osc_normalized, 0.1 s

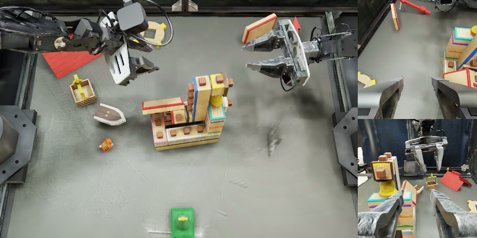R 140 -134 208, -16 99 -3, 99 16 -5, 36. L 155 76 179, 23 -71 -67, -96 -29 -2, 39. Camera -267 12 839, 38 0 -92, 1 -100 0

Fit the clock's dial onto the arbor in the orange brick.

[0.020, 0.003, 0.018, 0.018, 0.009, 0.000, -0.29, 0.030, 0.005, -0.016, 0.032, 0.013, 0.013, -0.42]
